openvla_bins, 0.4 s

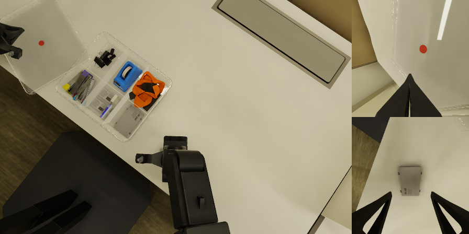R -3 127 763, 0 12 99, 3 -99 12, 83. L -517 -289 821, 41 -47 78, -44 65 63, 0. Camera 832, 0 -12 -99

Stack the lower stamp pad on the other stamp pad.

129 129 137 128 128 128 215 128 128 128 128 128 128 0
